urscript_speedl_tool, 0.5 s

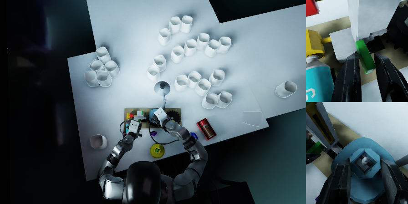R 16 1045 284, -49 65 58, 76 0 65, 34. L -89 1111 252, 29 57 77, 94 -2 -35, 18. Camera 1150, 0 94 33, 100 0 0

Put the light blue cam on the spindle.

speedl(in_tool([-0.027, 0.000, 0.025, 0.00, 0.00, 0.00]), a=5) # right
rq_move(255) # right
speedl(in_tool([0.001, 0.000, -0.001, 0.00, 0.00, 0.00]), a=5) # left
rq_move(211) # left
